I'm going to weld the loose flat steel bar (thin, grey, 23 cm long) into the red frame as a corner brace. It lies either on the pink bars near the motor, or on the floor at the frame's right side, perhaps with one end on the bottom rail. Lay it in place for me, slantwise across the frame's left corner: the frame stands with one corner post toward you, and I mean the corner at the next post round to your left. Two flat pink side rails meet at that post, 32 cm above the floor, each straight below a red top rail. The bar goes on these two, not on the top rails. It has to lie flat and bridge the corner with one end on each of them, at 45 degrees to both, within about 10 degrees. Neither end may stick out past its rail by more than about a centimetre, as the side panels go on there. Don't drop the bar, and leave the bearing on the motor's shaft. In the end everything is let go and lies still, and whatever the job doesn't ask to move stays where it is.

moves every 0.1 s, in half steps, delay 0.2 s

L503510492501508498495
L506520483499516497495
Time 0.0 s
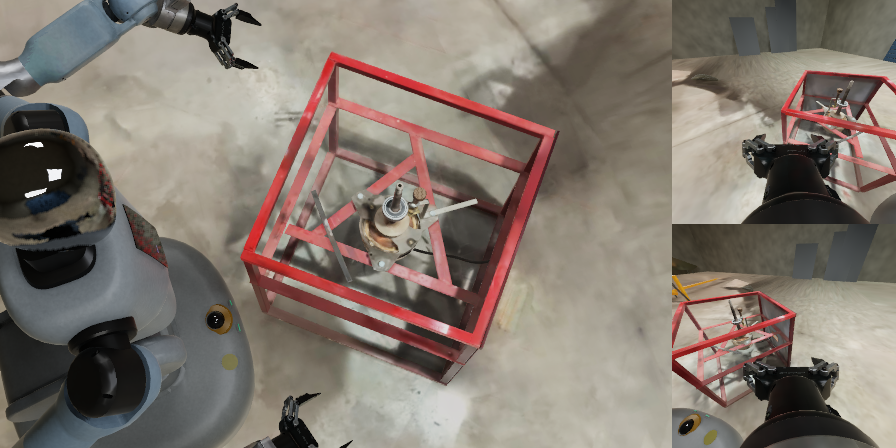C571 R503903296567558546557498418104e361865257 L463902492581559498495502400104e329868442

L509540469496522499487
L518550457497528497490
L512540468499520497493e508486524
L512536468498514499489e508490520
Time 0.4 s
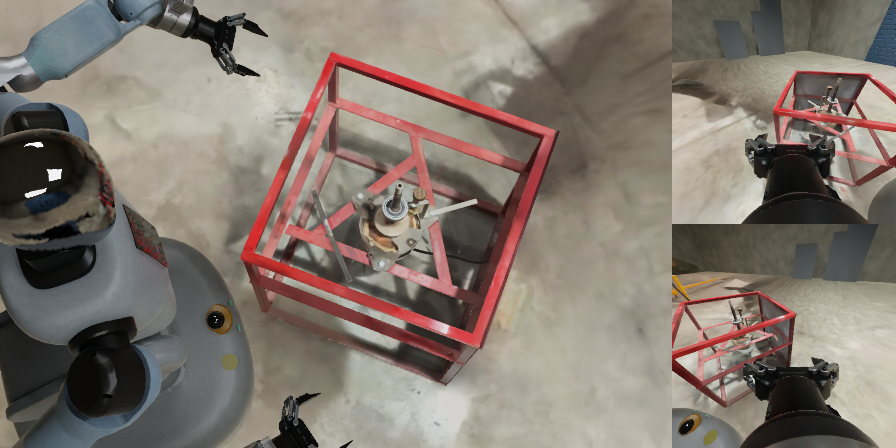C571 R503903296567558546557498418104e361865257 L466908485581556484479502402091e331867445

L517540453496518501491
L515540452496516501493
L518536456498516499489
L521538448496518499490
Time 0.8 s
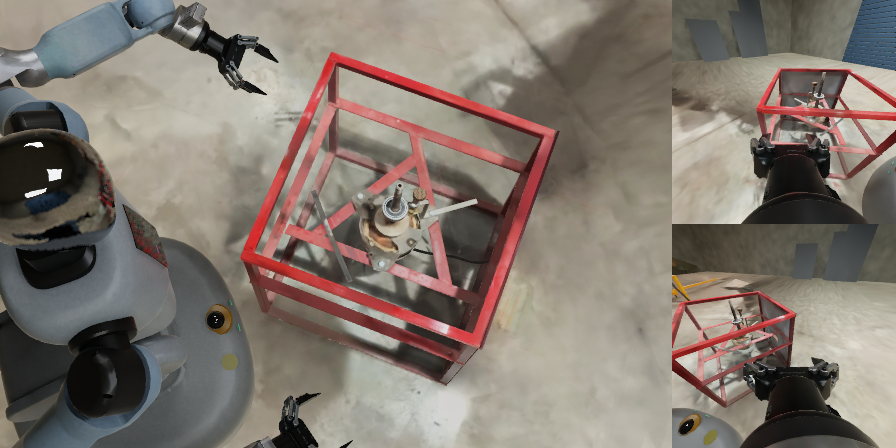C571 R503903296567558546557498418104e361865257 L469916476579555472467500406080e334866449

L518534456496516501493
L518536457497516501489
L520538450498518499491
L517536453496516499494
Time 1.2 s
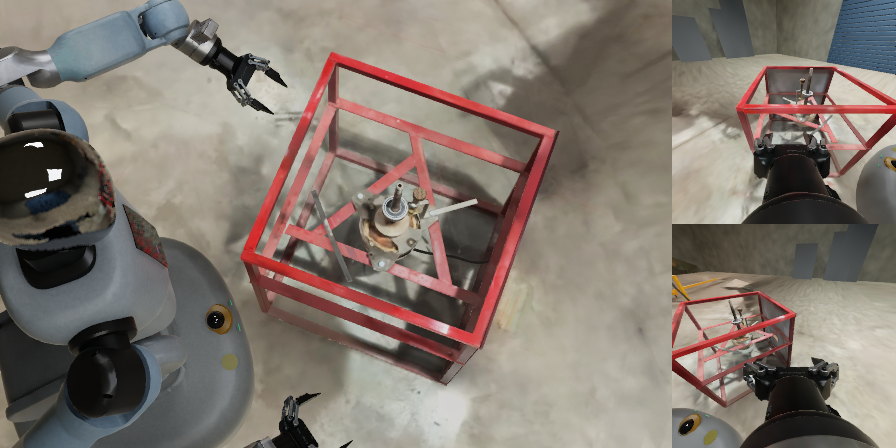C571 R503903296567558546557498418104e361865257 L473923468576554463457498410069e338868451

L518536456496516499489
L520542452496520499490
L518536456496518499493
L519538460498518499489
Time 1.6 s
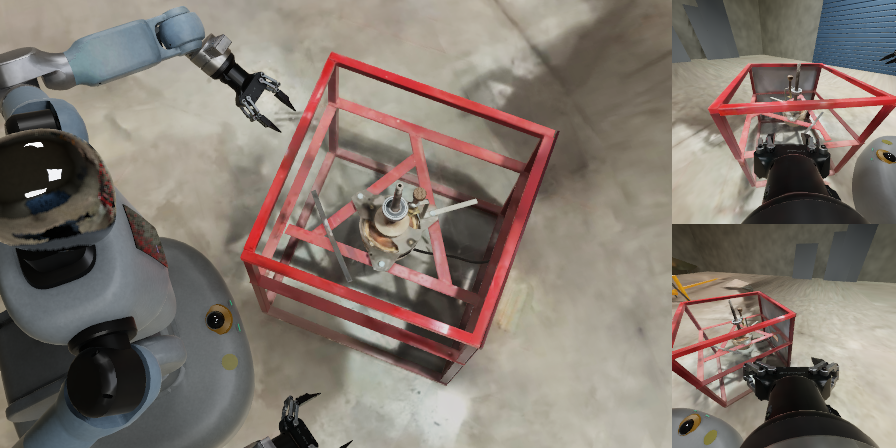C571 R503903296567558546557498418104e361865257 L477931456570552451444497417055e346872453

L521542454497524497490
L520538458497520497493
L520542463497522497493
L520548458496530494494
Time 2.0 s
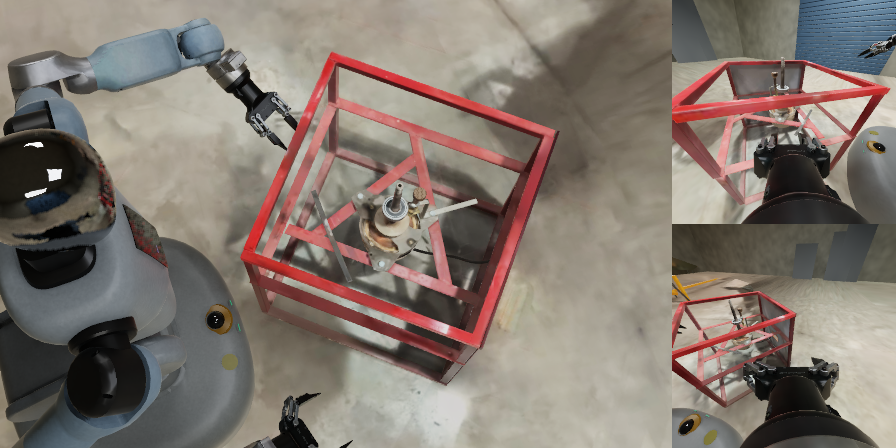C571 R503903296567558546557498418104e361865257 L480938448564550441434497425045e355876453

L518534475497520497500
L516536478497520497500
L515544469496530492500e590508511
L521548465494526494500e597504510
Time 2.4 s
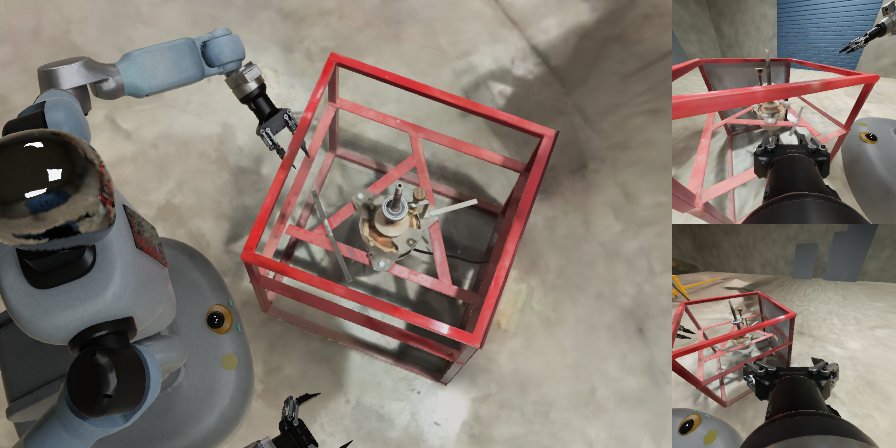C571 R503903296567558546557498418104e361865257 L483945441553546429421498439040e369880454

L516542474496520499500
L515534478498516499500
L513526481499512497500
L507514492498506499500e533488510
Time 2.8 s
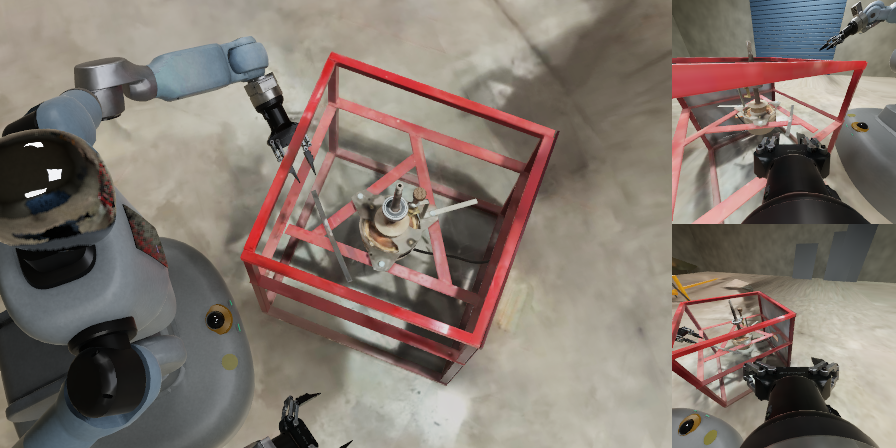C571 R503903296567558546557498418104e361865257 L486954433541542419411500455040e385881454

L503512492e520486516
L501514492502504501500
L504512489
L509508488498504499500
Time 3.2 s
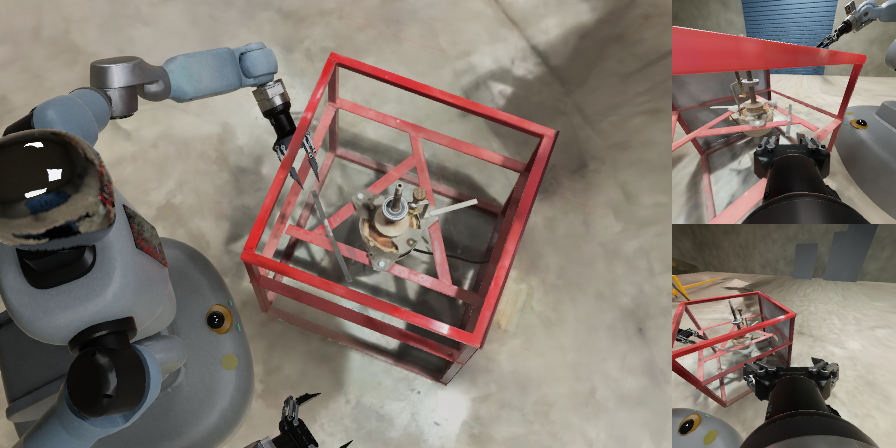C571 R503903296567558546557498418104e361865257 L487957431539541418410500457040e391880455

L504510489e519492507
L506510489e514490509
L500512494502504501500
L501504496
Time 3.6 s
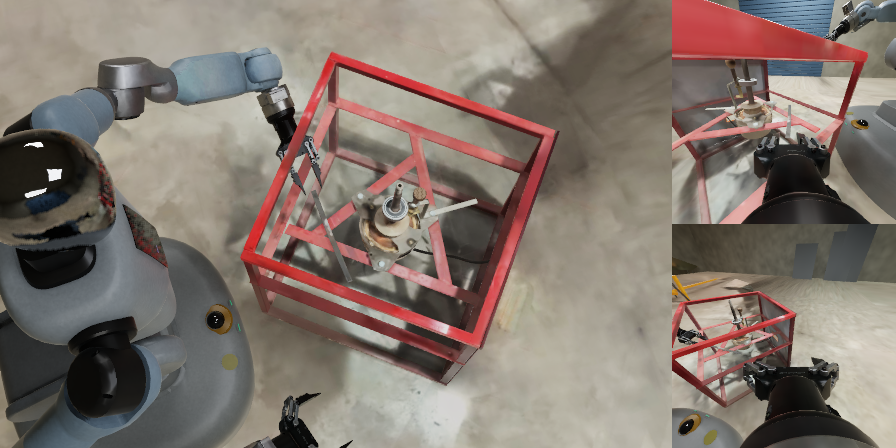C571 R503903296567558546557498418104e361865257 L488959429538540417409500459040e394880455

hold
hold
hold
L505510485500500500495
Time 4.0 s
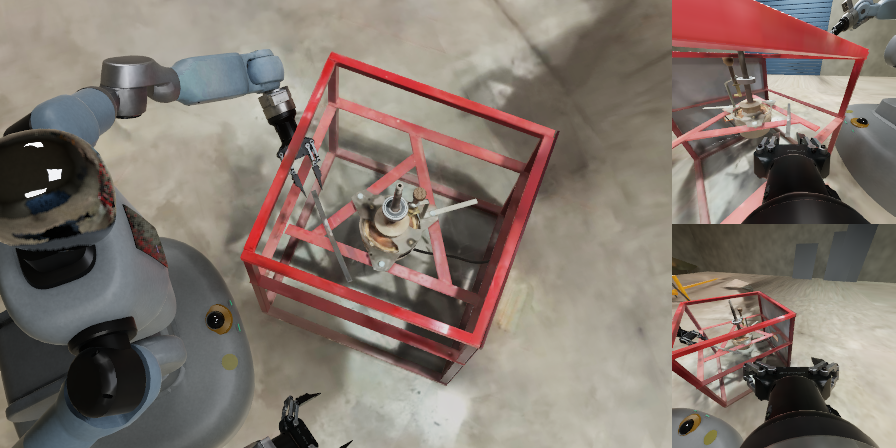C571 R503903296567558546557498418104e361865257 L489959428537541417409500459039e395880454

L510516472500498500495
L509514476
L503512480499500502493
L507512481500500500494
L508512479e508496503
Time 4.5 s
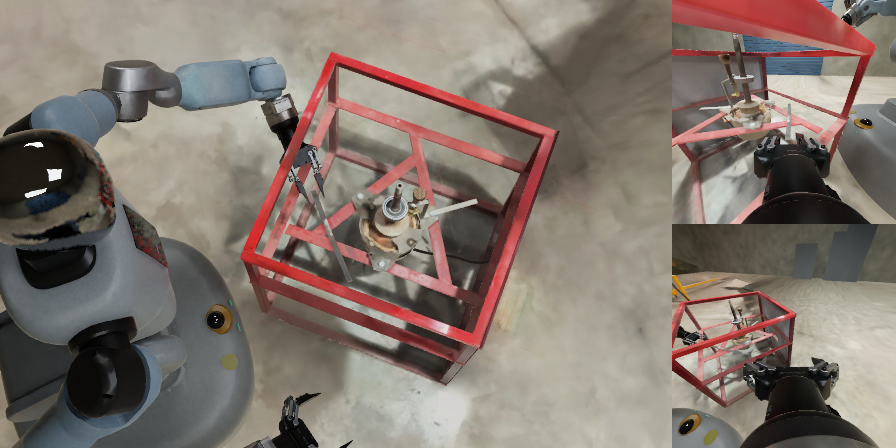C571 R503903296567558546557498418104e361865257 L491961424538540417409500459034e395881453

L505510485e506494506
L502510490
L505506493
L506506489
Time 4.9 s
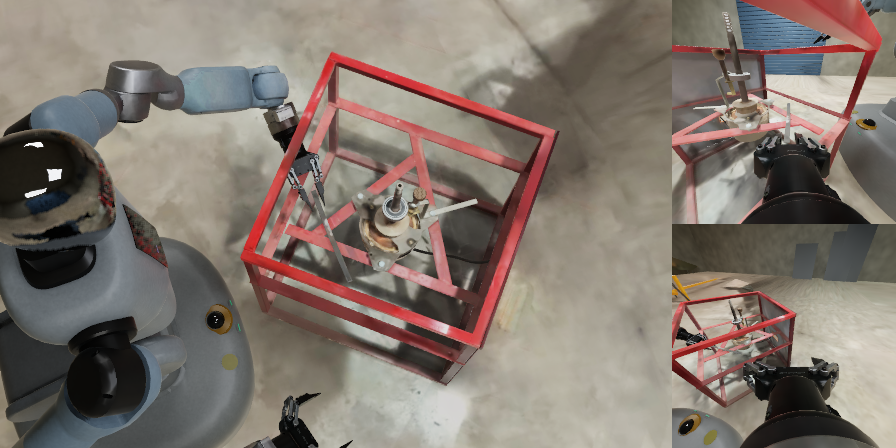C571 R503903296567558546557498418104e361865257 L492963420538540417409500459030e397881453

L507506488
L505504491
L503502497500500500470
L502500501500500500470
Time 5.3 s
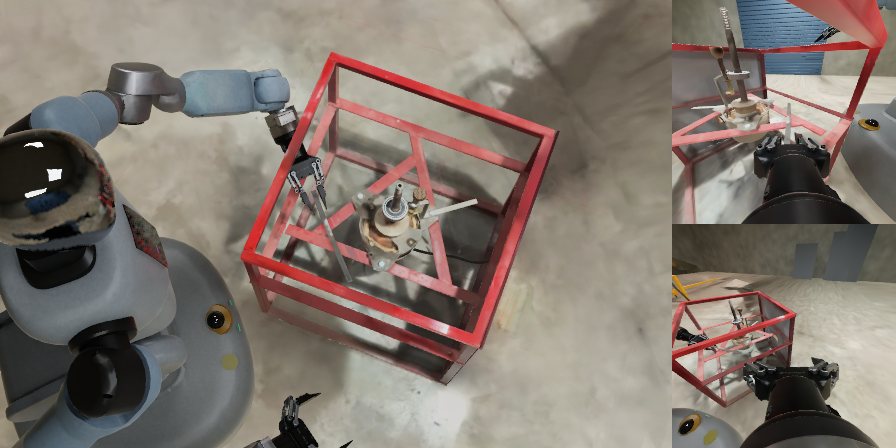C571 R503903296567558546557498418104e361865257 L493964418538540417409500459030e397881452

L500500500500500500481
L500500500500500500490
L500500500500500500490
L500500500500500500490
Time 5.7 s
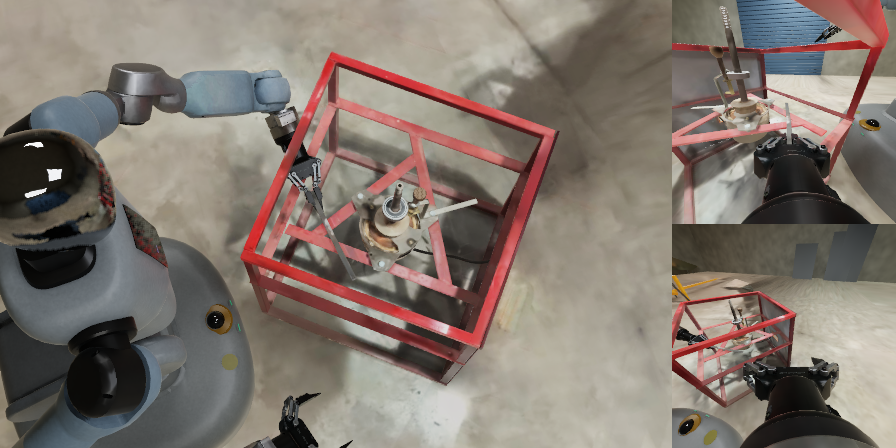C571 R503903296567558546557498418104e361865257 L493964418538540417409500459011e397881452

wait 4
L497490509
L492480516500498500490
L475446523499484502490
L459418524496474505490
L447416511497472503490
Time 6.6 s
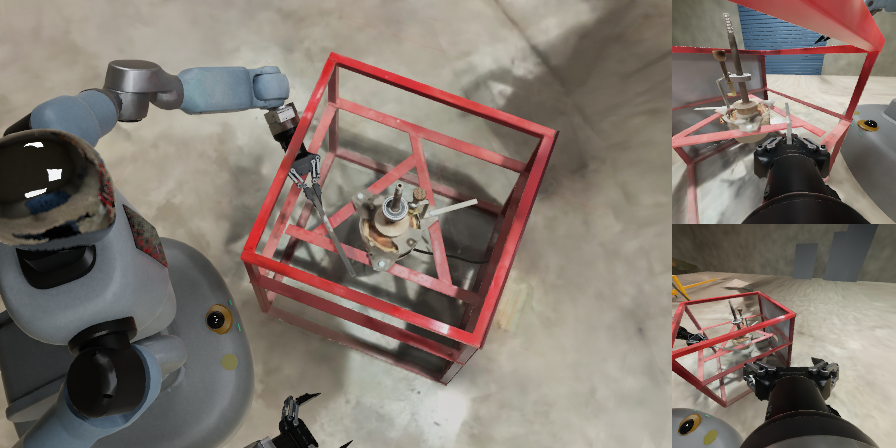C571 R503903296567558546557498418104e361865257 L490957423544541420413498451011e385877457

L455426496496470501490
L454446498496468501490
L457464514496468501490
L463480527496466499490
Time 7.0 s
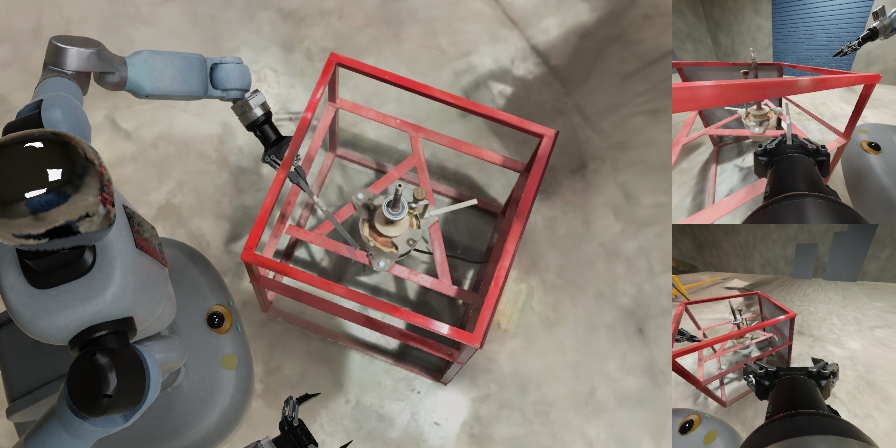C571 R503903296567558546557498418104e361865257 L483944427563539433428496431011e361868463

L471492534498464499490
L478502532498466499490
L485506535498466499490
L495510537500464500490
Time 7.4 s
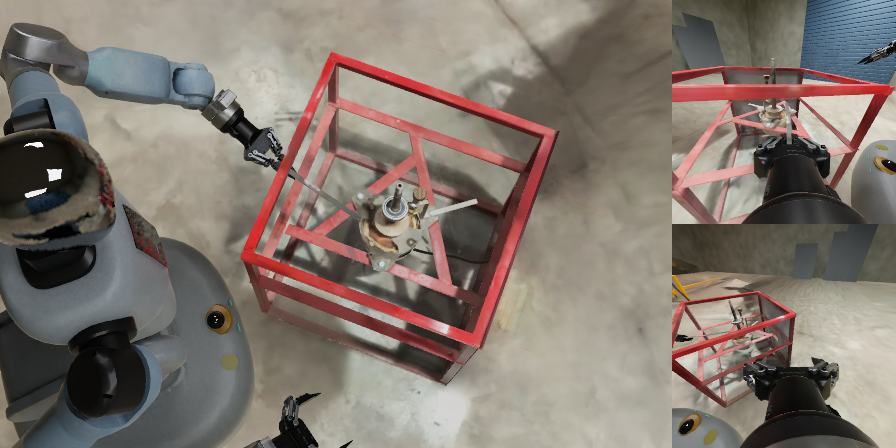C571 R503903296567558546557498418104e361865257 L478943436579538451449496414011e347862462

L500512534501464498490
L508514531501464498490e471522464
L511520529500464500490
L519520528500464500490
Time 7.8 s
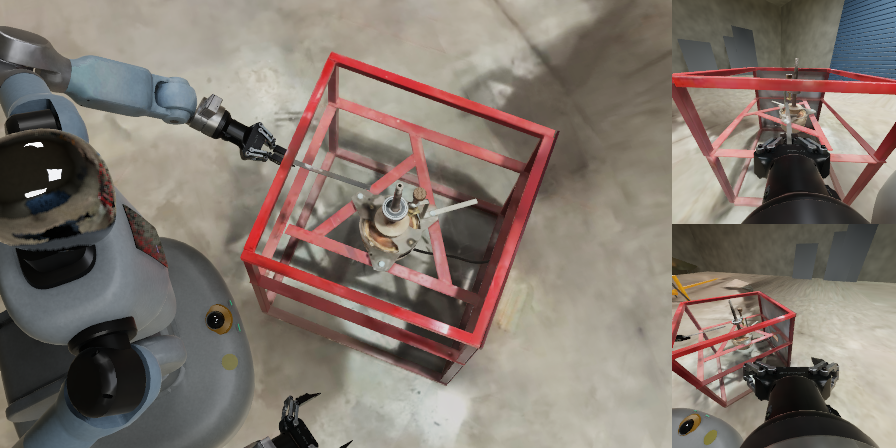C571 R503903296567558546557498418104e361865257 L480946444589538475474498404011e341863457

L524522528500466500490
L528520527500466500490
L530522530502464501490
L535520526503464499490
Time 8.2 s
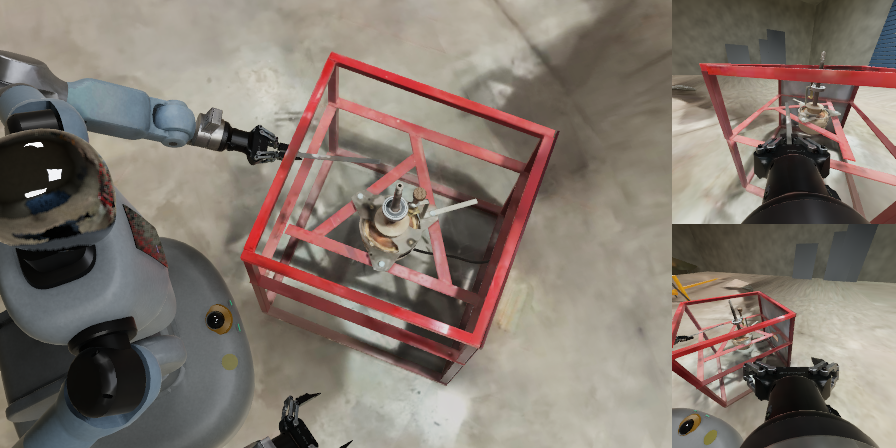C571 R503903296567558546557498418104e361865257 L484951450592539496497498400011e340870449

L536522524501464498490
L532524522500468500490
L527522518500476500490
L522518515500482500490
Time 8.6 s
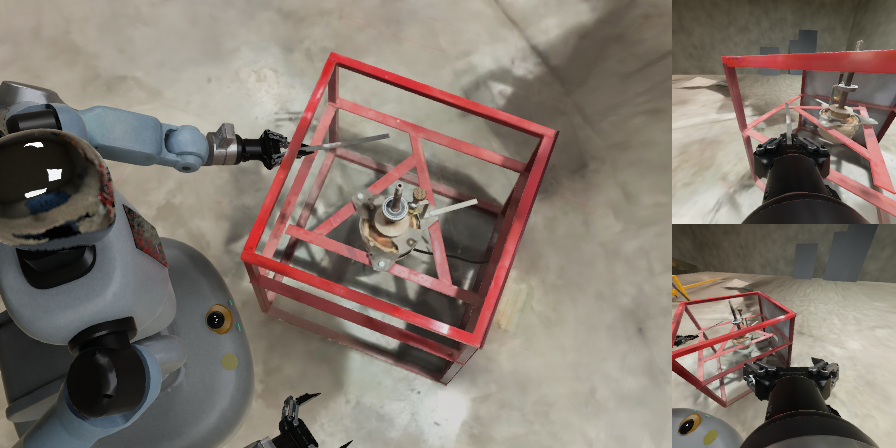C571 R503903296567558546557498418104e361865257 L490956456590538521522500403011e344881439

L518516515500484500490e521530465
L514514509500488500490e517524470
L509512510500492500490
L509510510502494501490
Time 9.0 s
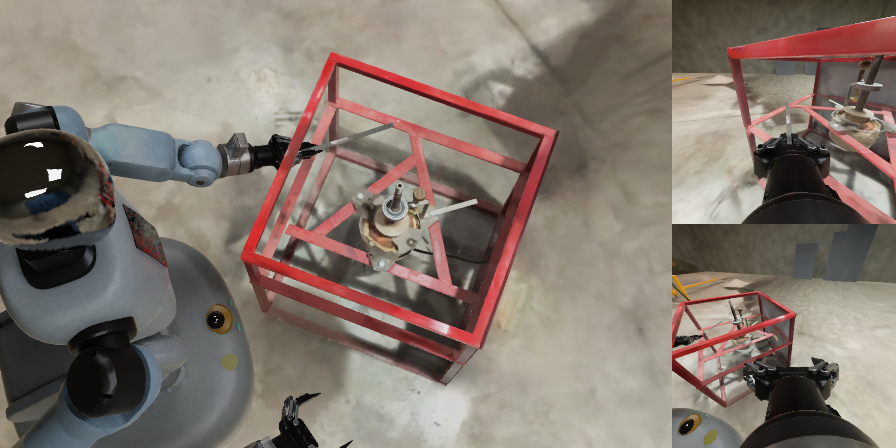C571 R503903296567558546557498418104e361865257 L494959458587538531534499406011e349887432

L510510508502494501490
L511512506500494500490
L508512507500494500490
L505506504
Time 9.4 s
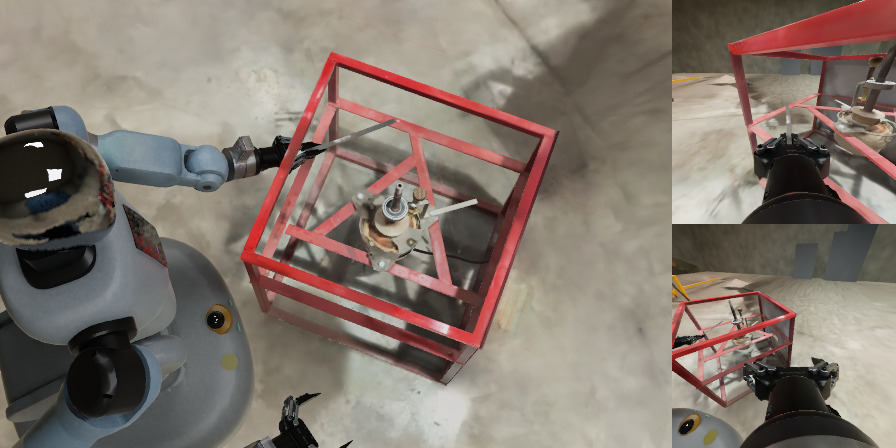C571 R503903296567558546557498418104e361865257 L496961459586538534537500407011e351889430

hold
hold
hold
hold
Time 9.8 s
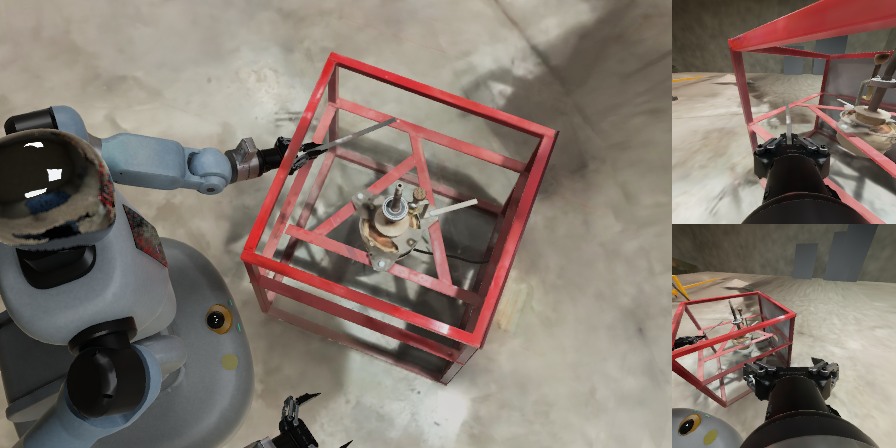C571 R503903296567558546557498418104e361865257 L497962460585538536539500408011e352890429

hold
L501504503
L502510505
L501510503
L502510501
L502510501
L502510501
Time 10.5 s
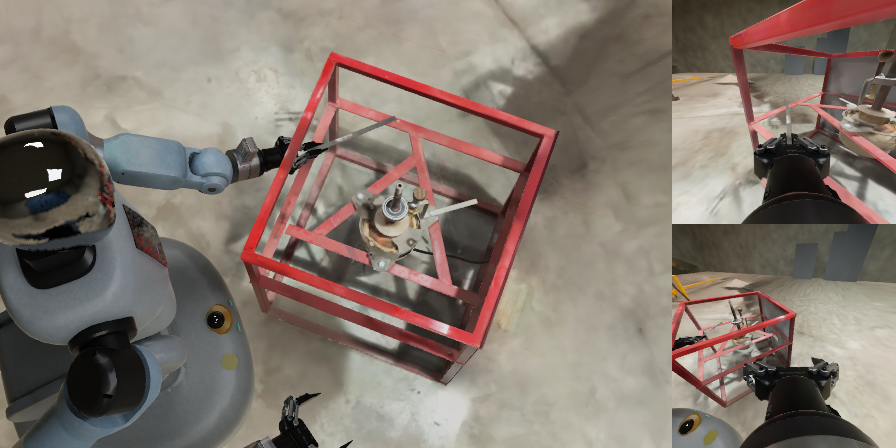C571 R503903296567558546557498418104e361865257 L497963461585538536539500408011e353891429

L500508500
L501504498
hold
hold
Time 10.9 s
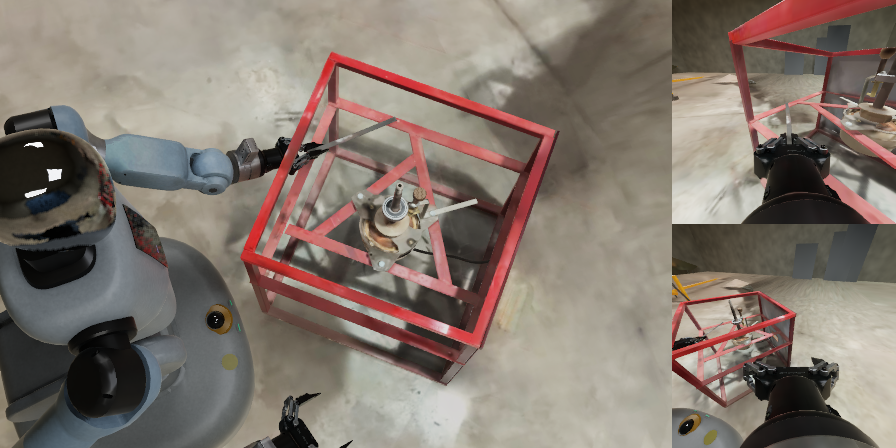C571 R503903296567558546557498418104e361865257 L497965461585538536539500408011e354891429

hold
hold
L501500498500500500514
L501500498500500500514
L500500500500500500511
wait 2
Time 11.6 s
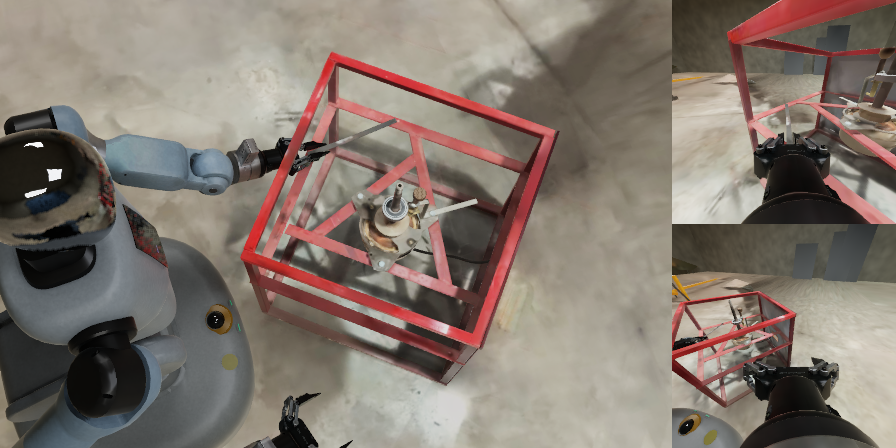C571 R503903296567558546557498418104e361865257 L497965461585538536539500408023e354891429

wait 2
L489488496
L476476489
L448456479499500502508
L430440470499500502508
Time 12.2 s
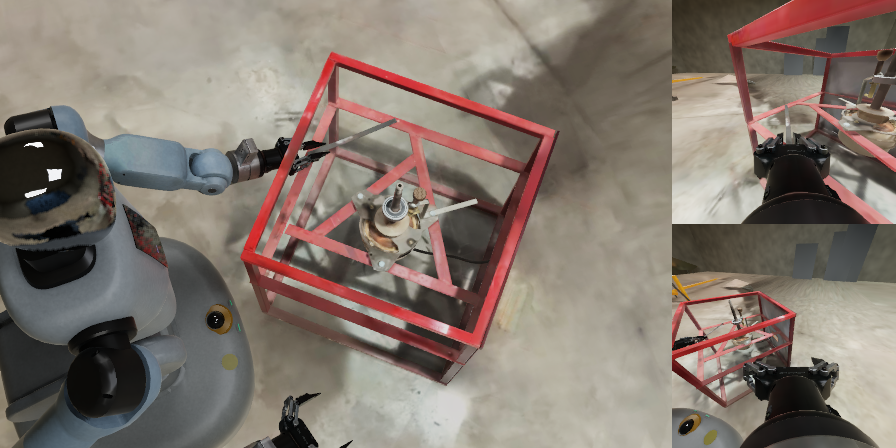C571 R503903296567558546557498418104e361865257 L494961459585538536539501408024e348888429

L424430464498500499514
L423430461498500499510
L435442468500500500506
L448452473e445462488
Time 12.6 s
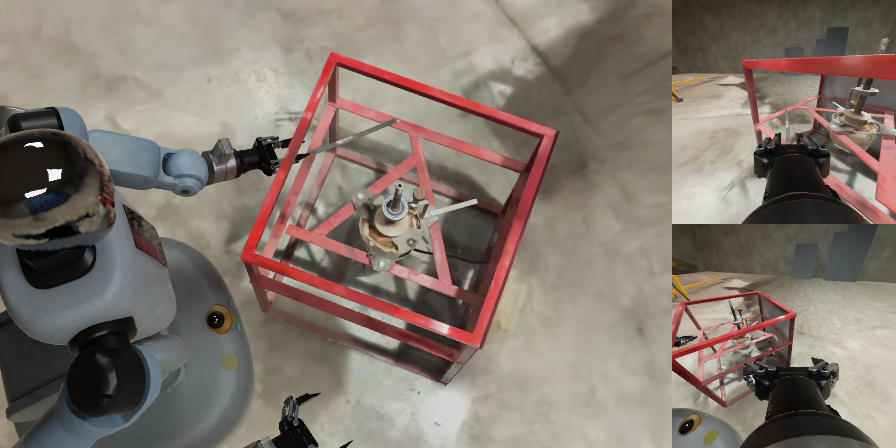C571 R503903296567558546557498418104e361865257 L479948453585538536539500408038e335880430

L471474485e468480488
L489494496
hold
hold
